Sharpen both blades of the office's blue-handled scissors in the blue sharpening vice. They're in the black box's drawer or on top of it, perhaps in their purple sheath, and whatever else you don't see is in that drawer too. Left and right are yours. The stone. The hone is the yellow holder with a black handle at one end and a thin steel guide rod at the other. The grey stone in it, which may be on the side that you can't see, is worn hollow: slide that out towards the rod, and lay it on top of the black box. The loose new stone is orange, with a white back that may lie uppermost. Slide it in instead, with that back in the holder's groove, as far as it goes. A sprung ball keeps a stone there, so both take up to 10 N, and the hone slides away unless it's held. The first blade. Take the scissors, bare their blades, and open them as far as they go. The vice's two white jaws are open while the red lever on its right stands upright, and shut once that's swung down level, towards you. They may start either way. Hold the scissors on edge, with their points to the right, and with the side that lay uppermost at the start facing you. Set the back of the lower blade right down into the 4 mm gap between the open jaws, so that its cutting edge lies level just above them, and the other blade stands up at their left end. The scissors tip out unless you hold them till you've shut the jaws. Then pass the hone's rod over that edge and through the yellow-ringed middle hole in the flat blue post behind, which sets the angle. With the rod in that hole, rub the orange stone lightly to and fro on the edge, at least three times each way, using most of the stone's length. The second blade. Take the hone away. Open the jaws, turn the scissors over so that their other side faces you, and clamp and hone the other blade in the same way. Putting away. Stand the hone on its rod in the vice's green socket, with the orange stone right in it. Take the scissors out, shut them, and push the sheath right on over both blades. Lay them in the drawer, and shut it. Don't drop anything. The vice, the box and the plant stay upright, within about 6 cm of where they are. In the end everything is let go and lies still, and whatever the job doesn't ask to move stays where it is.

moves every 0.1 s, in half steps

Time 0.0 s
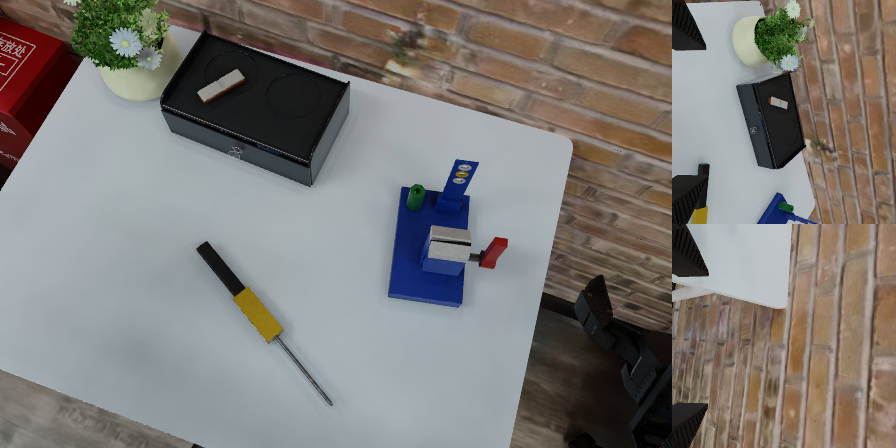C568 R589662299523560577596497473108e557653181 L405629315556557559573500431108e377634210

L517512494501510508500
L534524489499520515500
L566548478498538529488
L589564469498552541488
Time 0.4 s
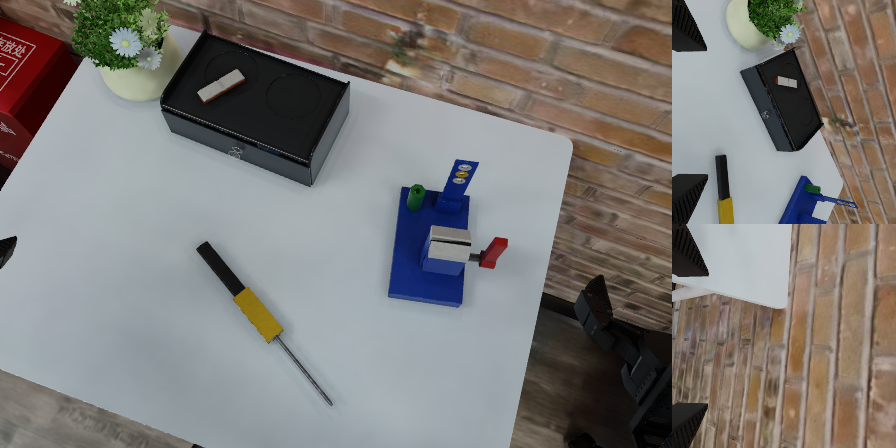C568 R589662299523560577596497473108e558653181 L414635313556566549557511419104e373629210

Re522492490 L605576461494562543480
Re527490488 L607580461494566543485
R496500495500488494495 L606582459492572537482
R477496496502474489495 L607580456488576532487
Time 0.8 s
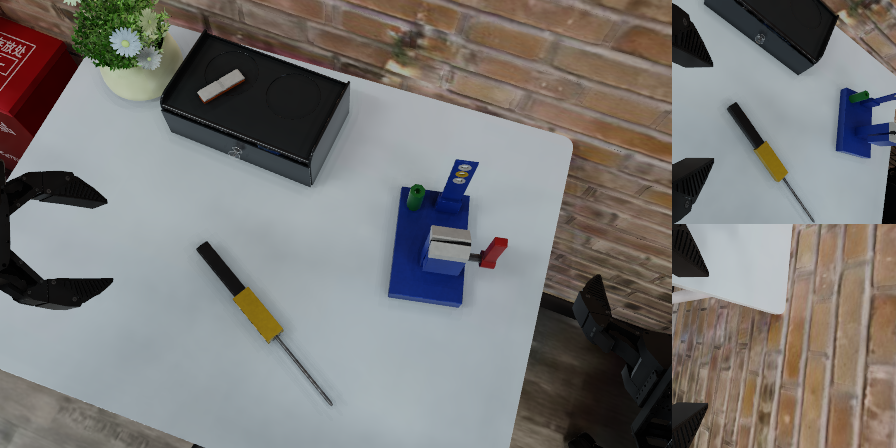C568 R587661299519558579598495480106e566649176 L436651306551584519506519402082e362614225

R450492491502450478484 L601580461487576528483
R429490488502432471486 L599578461486576524488
R418494481502420465475 L589572465487568517485
R411494479501412463481 L578564469489560510489
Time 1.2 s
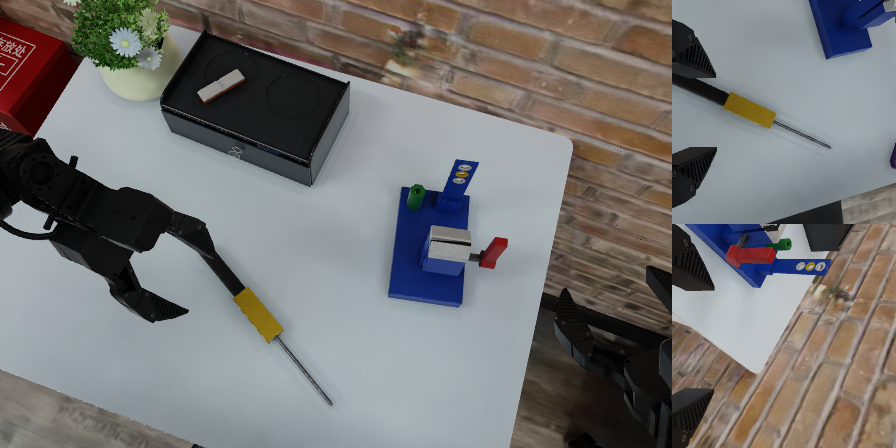C568 R574656299493552585595477522089e586633161 L455664299541591491458510410067e360598257

R419500477500418464476 L567560473488554509487
R429498481501428468483 L556556479490552508491
R448500487501448478485 L541548485492540507491
R470500494501466485492 L532538488494528507494
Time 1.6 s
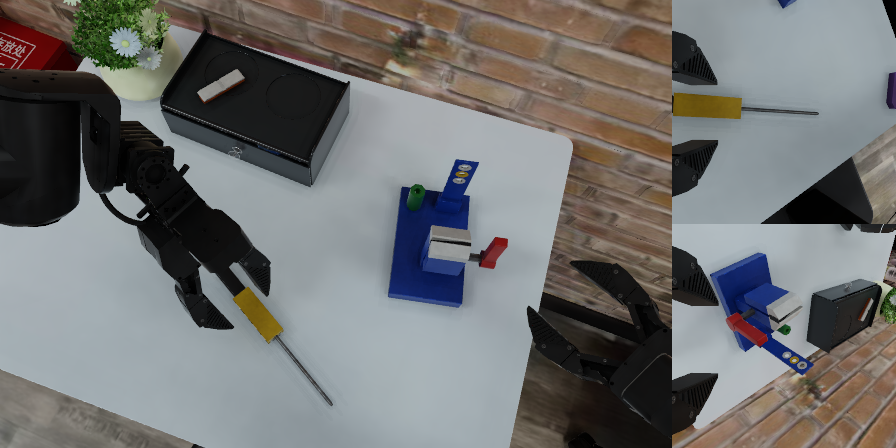C568 R558655295461557573562458566063e601614162 L469675294529591470427501432053e380577287

R489500498501484491500 L517520494497514503500
L506506498
hold
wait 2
L501516504
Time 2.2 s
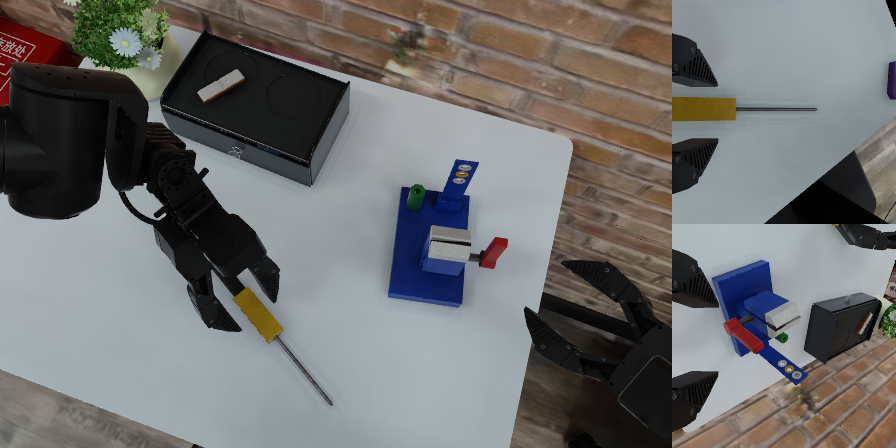C568 R557655295459557571558456569061e602612163 L471677293527591468424500435051e385576291

L502532506
L500546504
L499552503
L496542501
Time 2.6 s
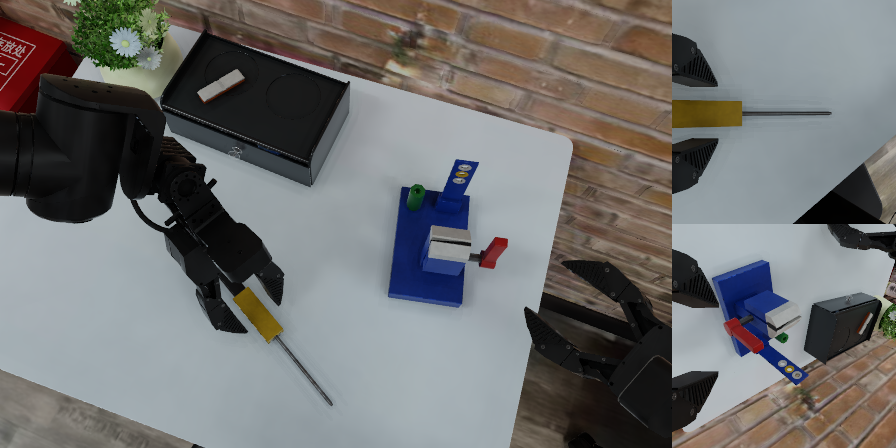C568 R557655295459557571558456569061e602612163 L471686294528591468424500435051e388579294

L497530499
L500514500500502500460
L500504500500502500460
L501500502500500500460
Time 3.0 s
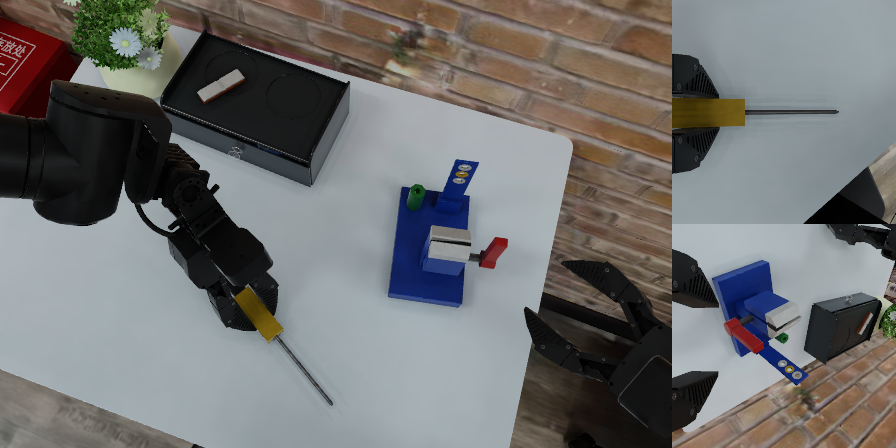C568 R557655295459557571558456569061e602612163 L471689294527591468424500435027e389580295

L498500501500500500475
L498500501500500500474
L500500500500500500474
L500482500
L498462501
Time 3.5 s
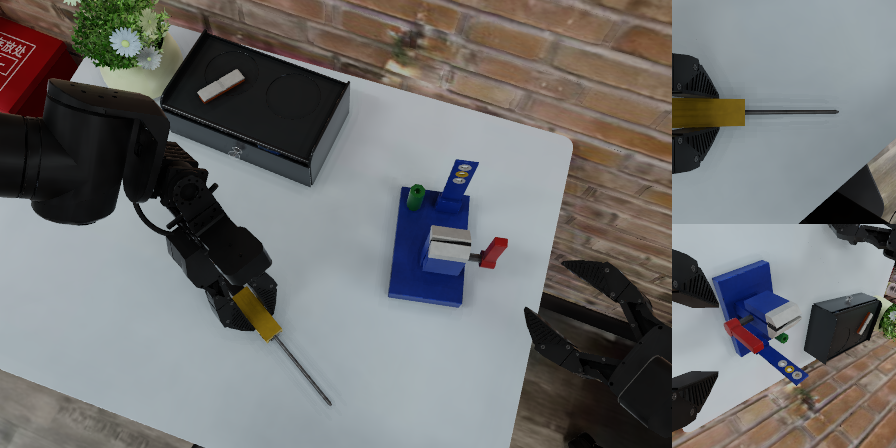C568 R557655295459557571558456569061e602612163 L470686294527591467424499435027e388579294

L504432505500496500490
L508412510499492498490
L525404533497464497490
L537404555494436500490
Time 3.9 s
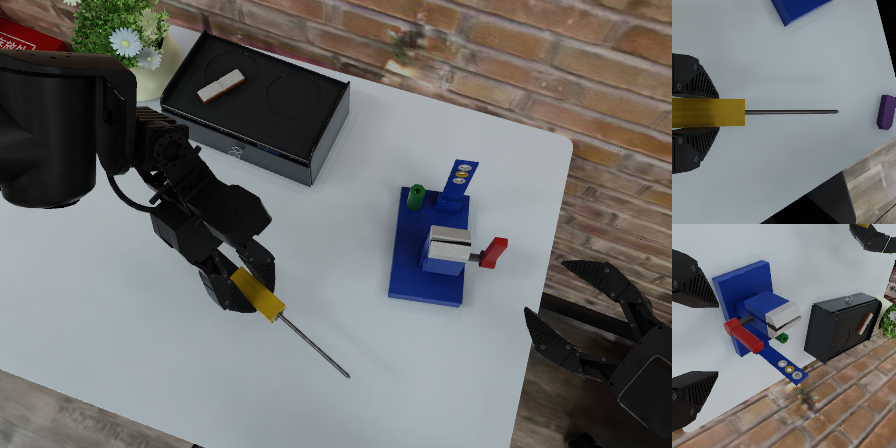C568 R557655295459557571558456569061e602612163 L473670298533589470439496421027e382575289

L544406567494422500490
L548406572493418498490
L543416571491420499490
L542424574489422498490
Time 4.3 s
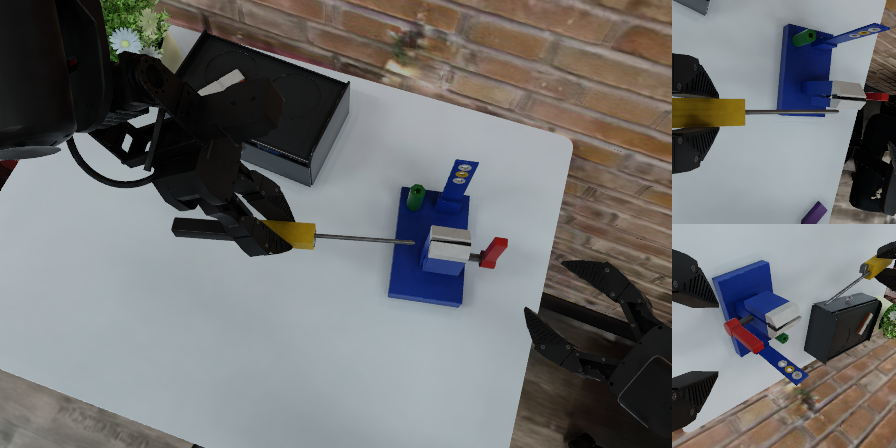C568 R557655295459557571558456569061e603612163 L483652312547587487496487401027e381571288

L540438575485424495490
L540448575484424491490
R481494507507492491500 L538464573481422488490
R465486515513484483500 L540472575479420482490
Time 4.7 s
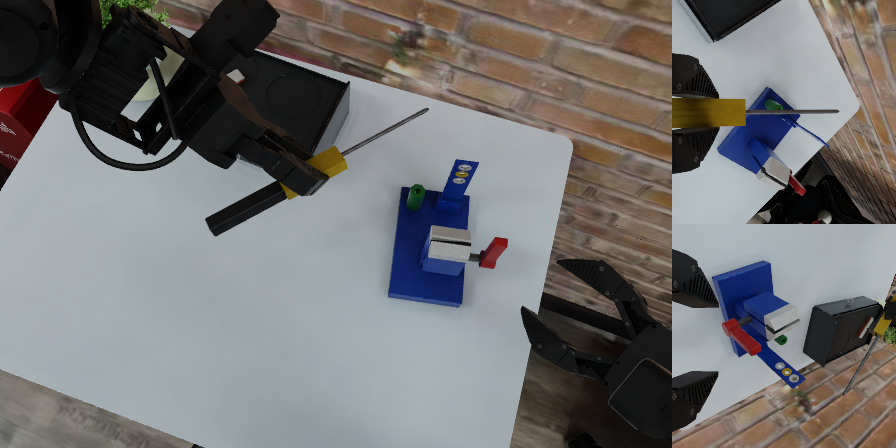C568 R555655296459557571553451569061e603612165 L492642327556583506550472418027e383570289

R431470527525468469493 L541486577475420479490
R408460538535456457493 L538496573474422475490
R388454543541450449490 L532502563476430477490
R382446550546448447494 L531504548478438480490
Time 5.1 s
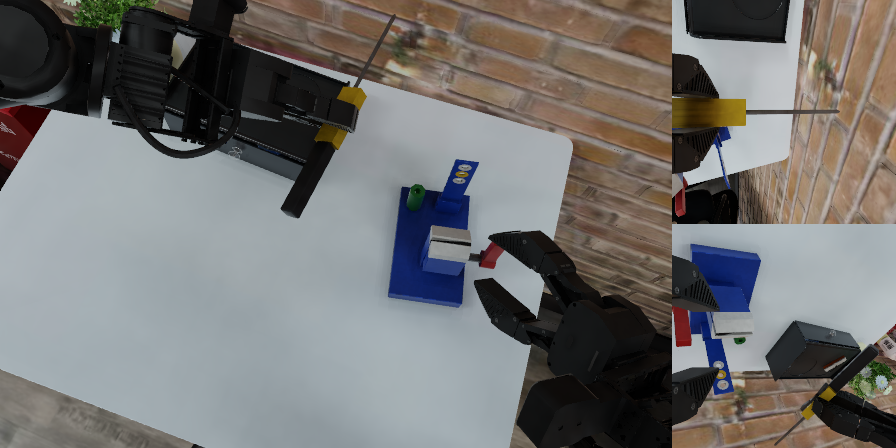C568 R540649302457555572516426566054e604616175 L500640342561575524576451457027e383574290

R378444551548448446491 L524504530484458487490
R383446552548450446494 L519502516490474491490
R388448548546454451492 L509500507496488495490
R400450546545458454494 L506498498
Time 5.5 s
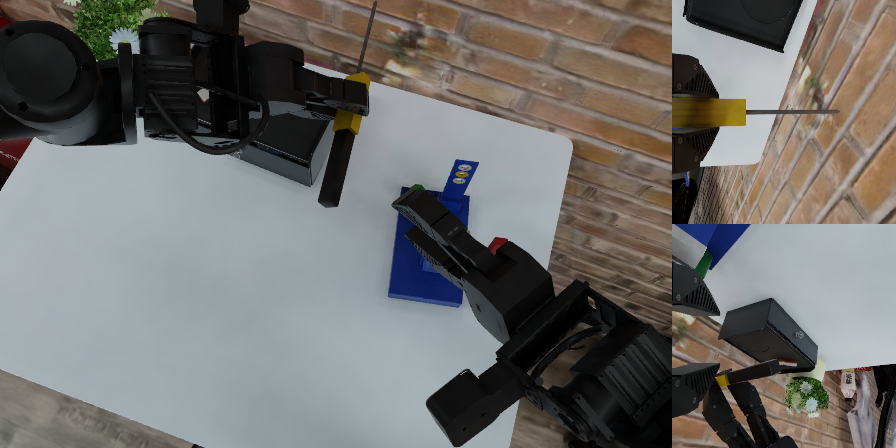C568 R516640312451548572463413533046e599624195 L503640347560573531580443480027e385576291

R424462532533470467495
R451472522521480477500
R476486511511490490500
R491490505
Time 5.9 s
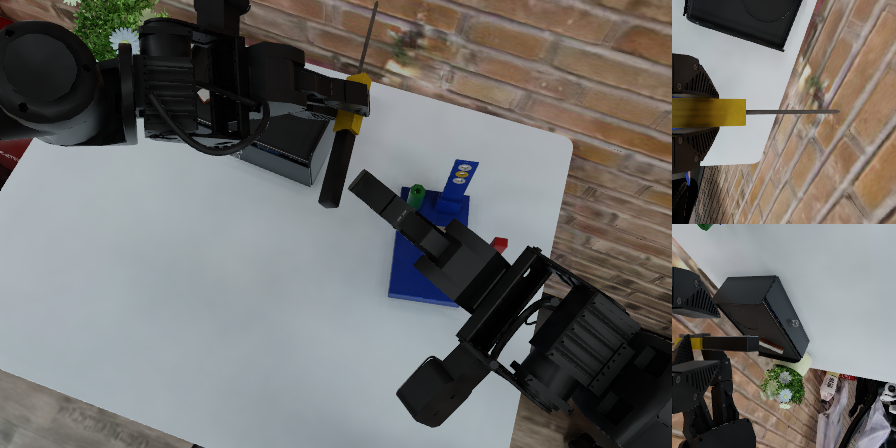C568 R505635316448546572443418511041e597624207 L503640346560573531580443480027e385576291

R496496501
R498496501
R499496503
R499496503
R498494501
R496494501
R496494501
R496494501
R498496501
R498496501
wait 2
R487504511499500498500
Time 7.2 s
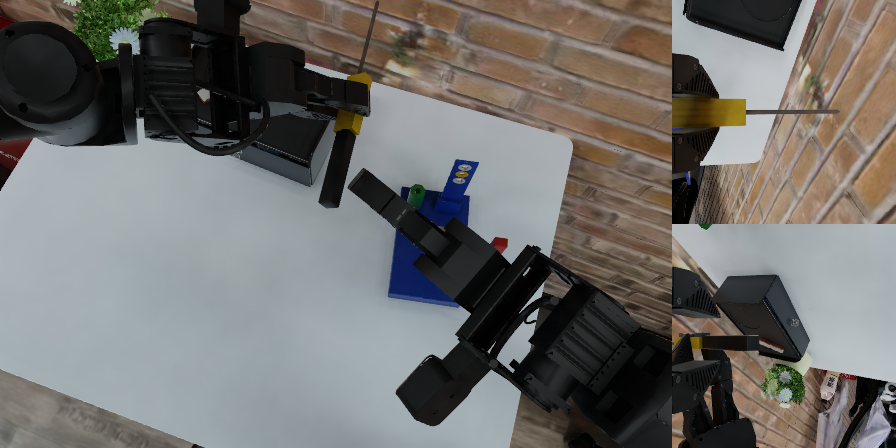C568 R504635317448546572443418511041e596624208 L503640346561573531580443480027e385576291

R477512524
R466520536499500498500
R463528545
R468524540499500498495
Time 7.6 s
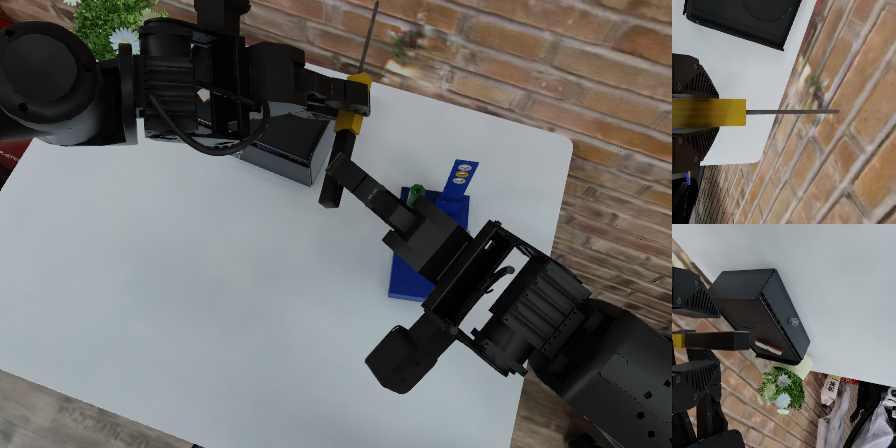C568 R498639325449547572442419511041e590627215 L503640346561573531580443480027e385576291

R475520531500498500495
R487508516500498500460
R498504505500500500462
R500500500500500500473
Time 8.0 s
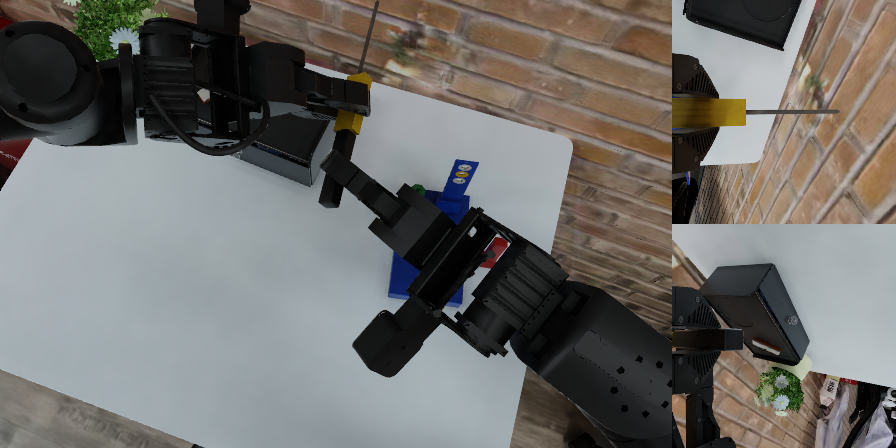C568 R496641327448547572442419511018e588628218 L503640346561573531580443480027e385576291

R500500500500500500483
R500500500500500500483
R500500500500500500483
L500500500500500500519
L500500500500500500519
L500500500500500500516
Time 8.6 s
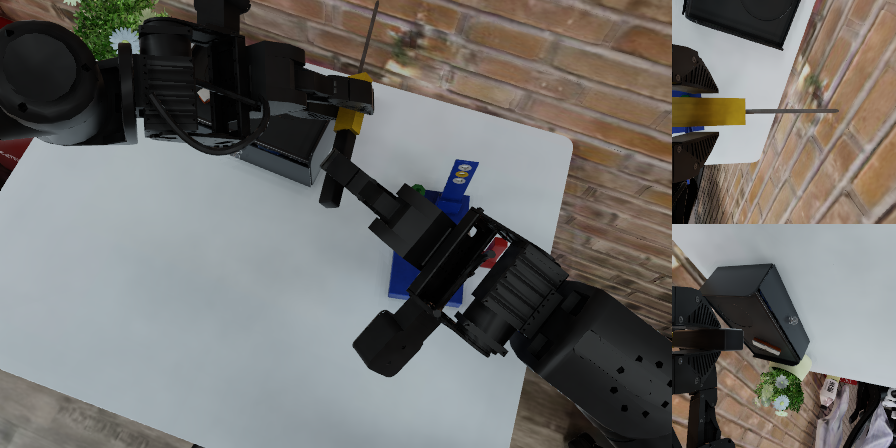C568 R496641327448547572442419511018e588628218 L503640347561573532579443480038e385576291

L500502500498500501507
hold
hold
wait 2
L486486492
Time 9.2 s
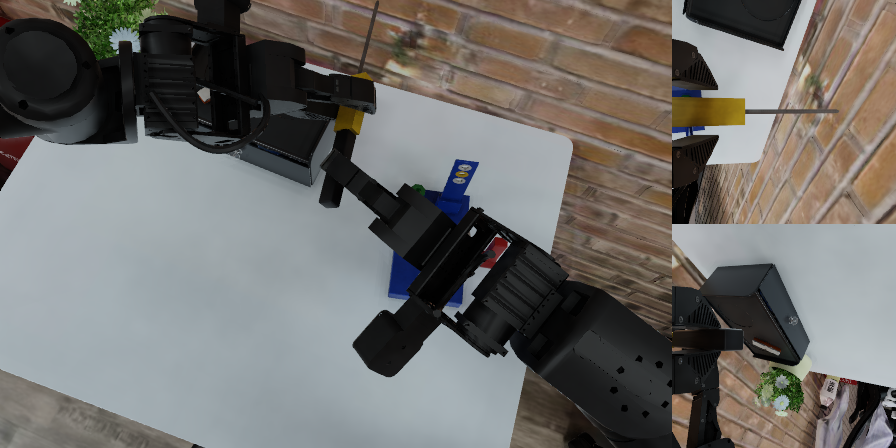C568 R496641327448547572442419511018e588628218 L503639346560573531580443480044e383576290

L474472486
R516486496495506510490 L454454474518508502500
R531474493491510522490 L439444463534516505500
R567448490484518542490 L446468458551528507500
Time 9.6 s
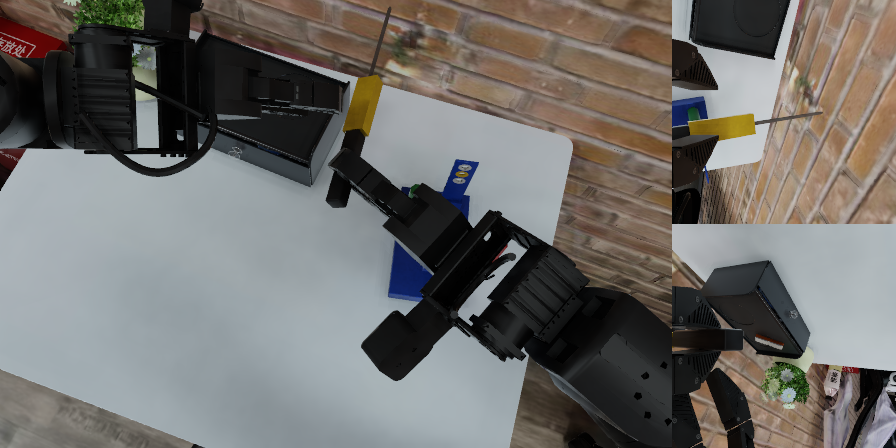C568 R500637326445544571454413518018e590628214 L493630342561568539579451463044e373580281

R589430486476524558490 L460494461570538510500
R598430487472528570490 L476514451569538515500
R588438485467530578490 L489514447568534516500
R572460488461526580490 L513514436569530519496
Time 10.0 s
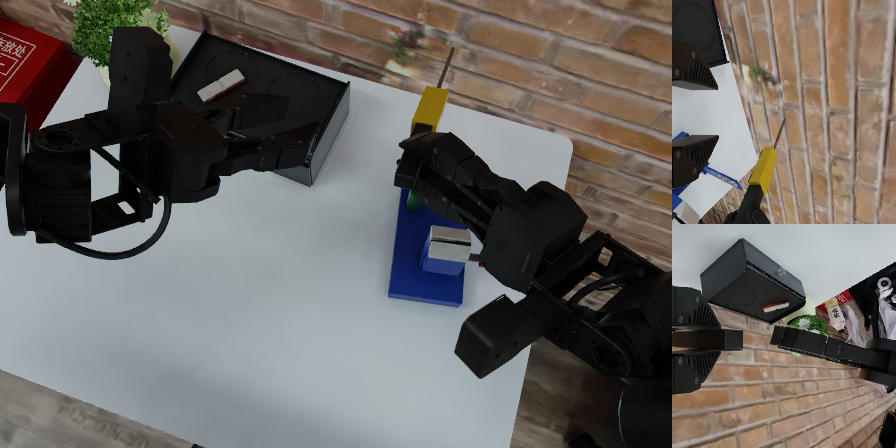C568 R516623322439530573509411544018e593630200 L488630334566549557567493426044e364588269

R556472490462522582490 L529516428570526521500
R548480493461518585490 L555516412573526524490
R546478492461514585490 L569520404576522527492
R548478493458510584490 L583524425560520523491
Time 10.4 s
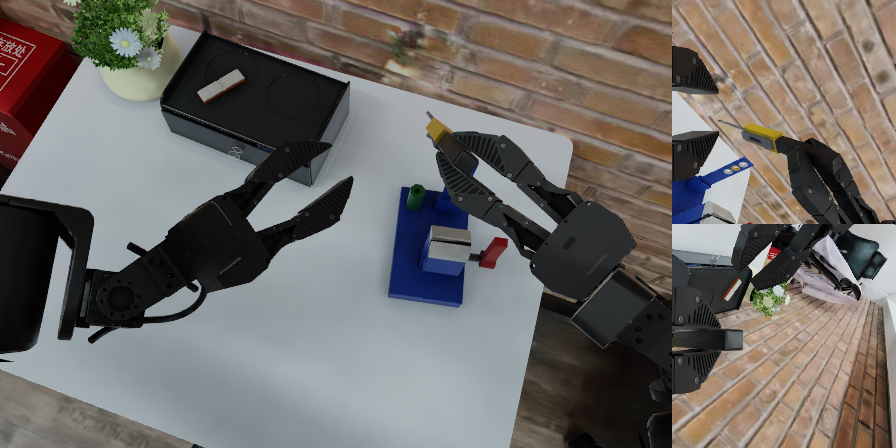C568 R525618320433511574561451563018e588637190 L500631320569525568552548429035e370588277

R548478493456506584490 L582530457544514520494
R545480494460502577490 L559522499526508512500
R543482495464500569490 L542516516505504502500
R533484498475500548490 L518508519
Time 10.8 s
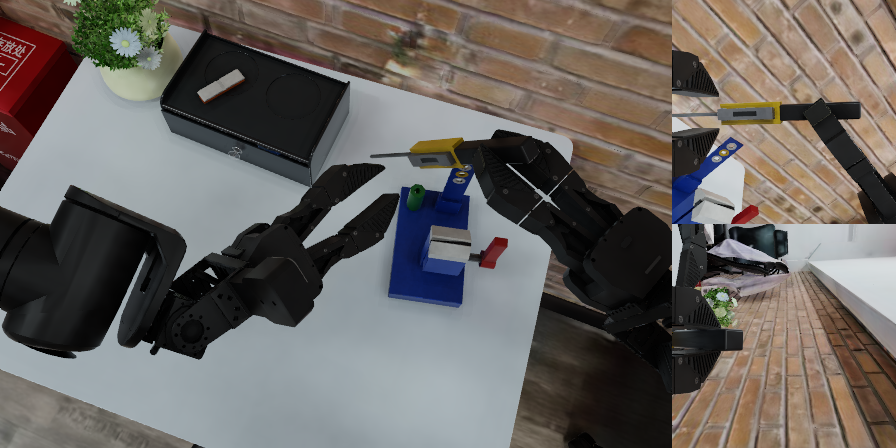C568 R532615319431497572572504569018e581642188 L510634319571519568545562435031e385585292

R526490501484502532490 L506502504
R513494501493502515490
R506498500
hold
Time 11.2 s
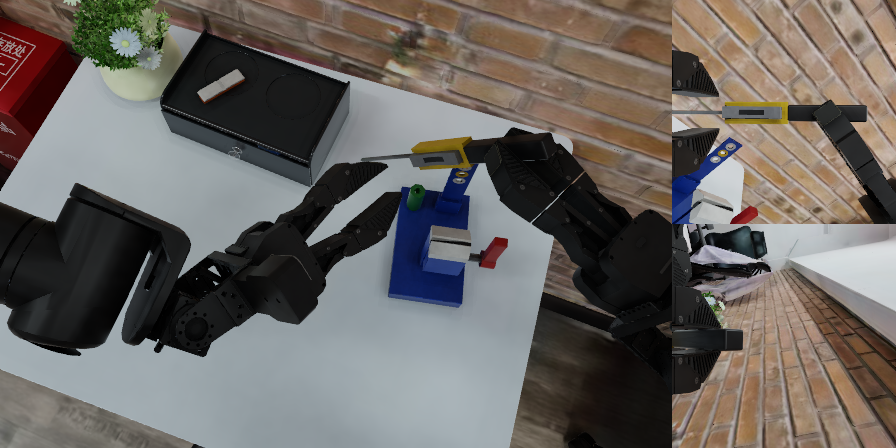C568 R535613318432493573571519568018e579644187 L511635319571519568545562436031e387585293

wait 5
L516496509501502502500
L533492515
L540488522504502500500
L541492523
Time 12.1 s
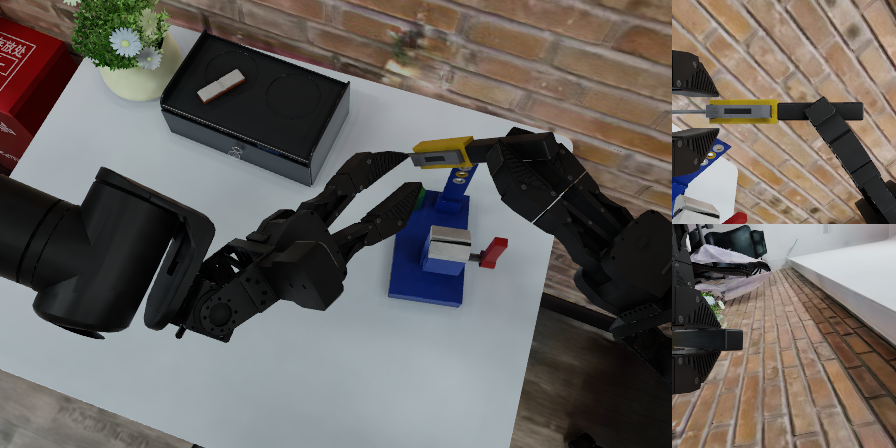C568 R535613318432493573571518568018e579644187 L517634323572519567544563435031e392583297

L530500523502500499495
L522500520502500499495
L510504511500500500471
L505500502500502500473
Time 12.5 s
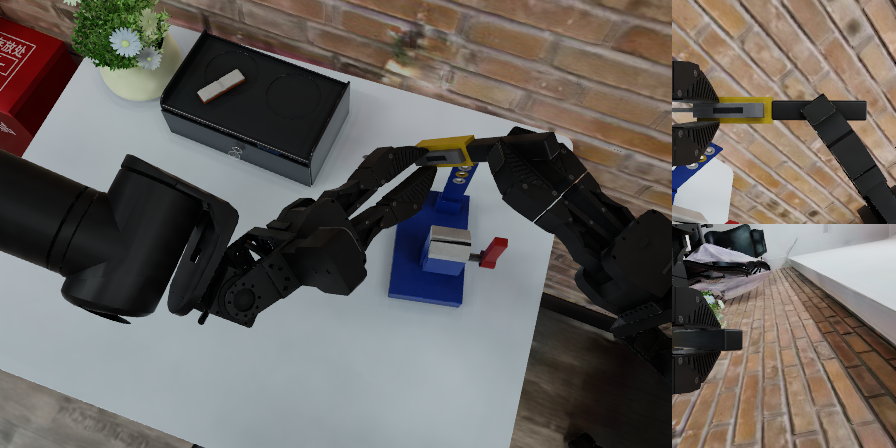C568 R535613319433493574572518567018e579644187 L521634325572519567544563436016e396583299

L501498502500500500483
L500498500500500500488
L501498502500500500488
L501498502500500500488
L490512508
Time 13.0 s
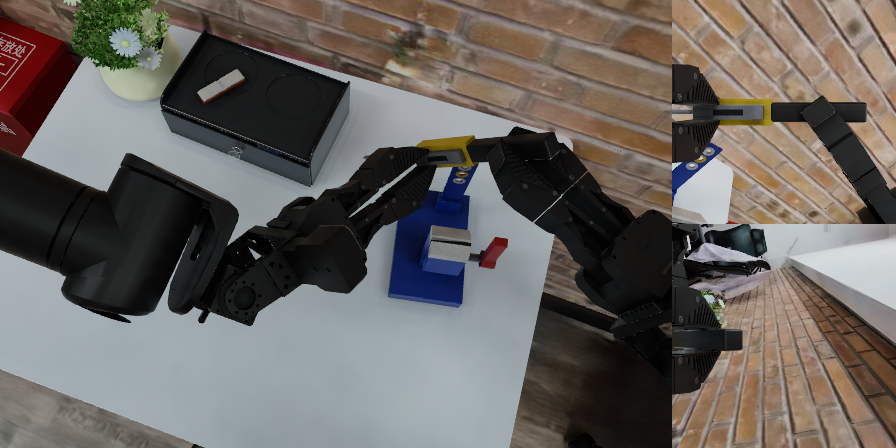C568 R535613319433493574572518567018e579644187 L521634325572519567544562435014e396583299

L480526514
L470542522
L460556530
R500496500 L457560533
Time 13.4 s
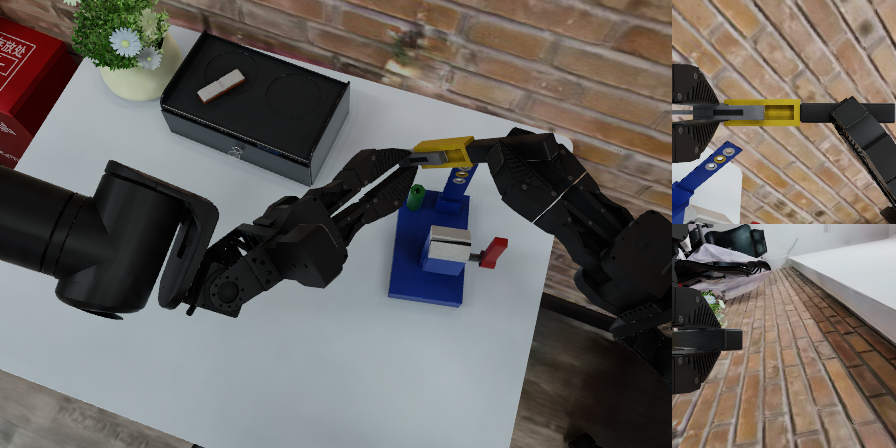C568 R535614319433493574572519567018e579644187 L517639328573518566544562435014e392587297

L463552526
L458546520
L453544511
R501502504 L439526503493502515490
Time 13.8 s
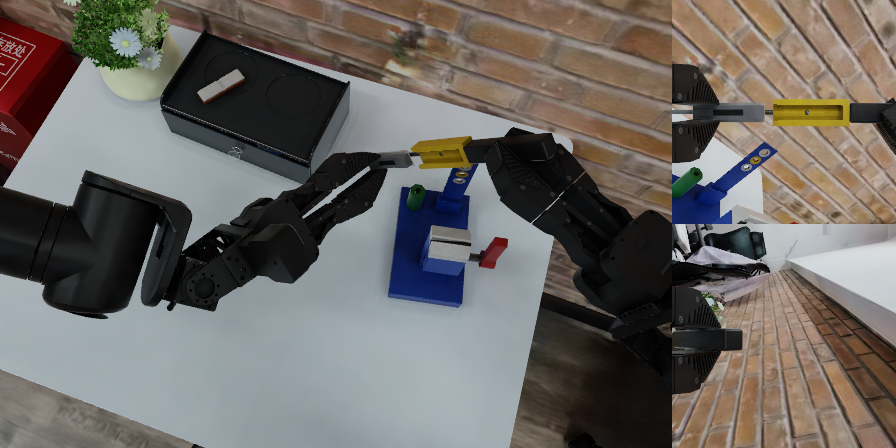C568 R535613318432493573571518568018e579644187 L507649332572521566542563434014e386589292

R503504503 L426512502484506532490
R503504503 L433486527479508546490
R503504503 L445478548475512558490
R503504501 L450466565475514560490
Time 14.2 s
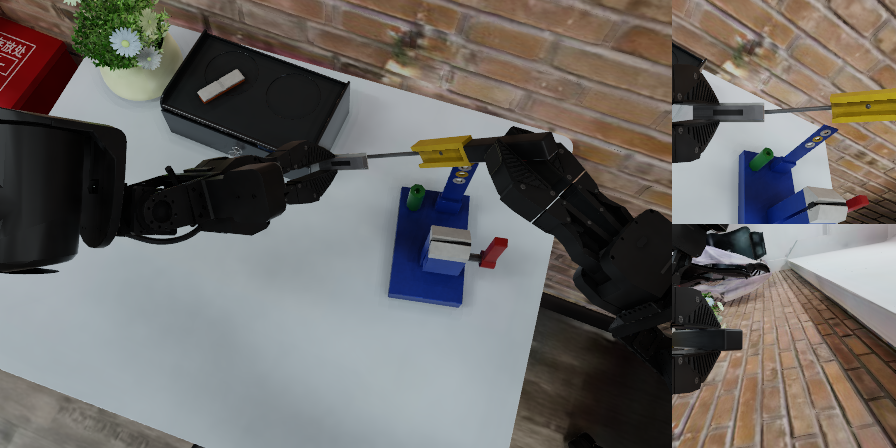C568 R535613318432492573571518568018e579644188 L495653334564555554516559421014e375582284

R503504501 L445476571475514560490
R503504503 L444494574473516559490
R503504503 L445508569469516556490
R503504501 L440522569467516555490
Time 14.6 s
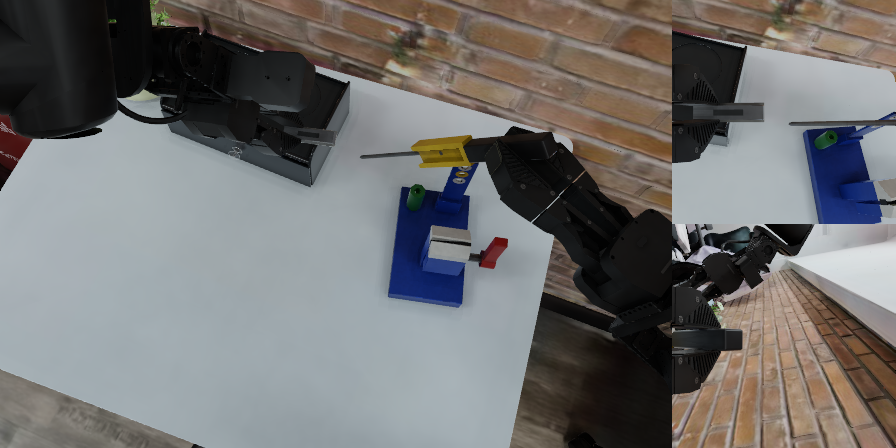C568 R535613318432492573571518568018e579644188 L483654346537588529481537409014e389566293

R503504501 L439534567465518556490
R493506498507500489490 L442546562467516550490
R483506495517498477490 L447554554472514545490
R462508489532494459490 L466560534484508525490
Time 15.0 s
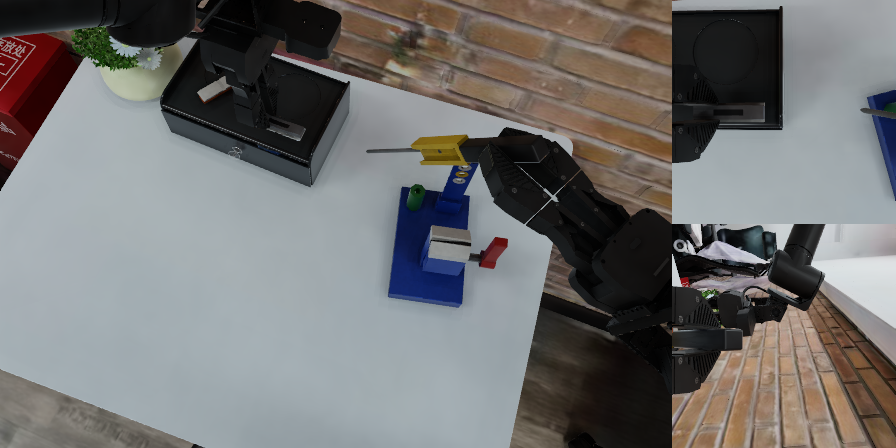C568 R532613318431494572572501570018e580643187 L472663357503600501459502409014e415564303

R450510484541494444490 L487560516496500508490
R439510480546492438490 L492546501
R437510480549490437490 L497530499
R438510482552488438490 L497512503501500502515
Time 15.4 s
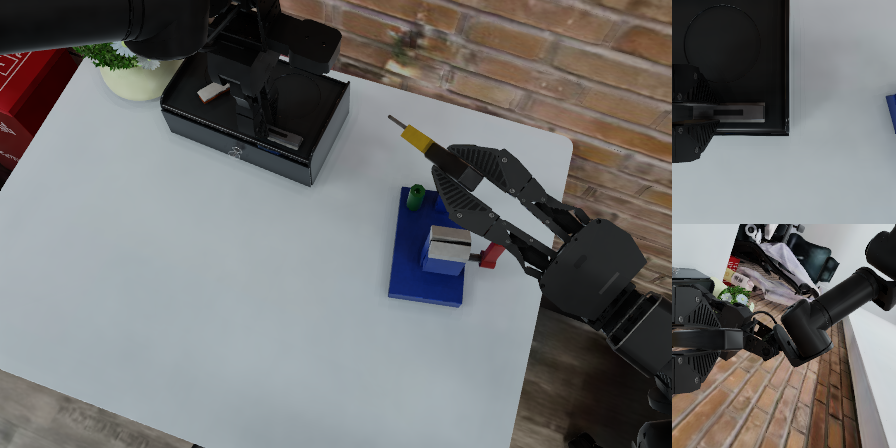C568 R520614314425502566555446563018e583641189 L471671358501600500460500408014e418569304

R441512483553486440490 L496508501501500502515
R441510483553486442490 L496506500501500502513
R443508485555484441490 L498502501500500500506
R443506485556482443490 L498484501
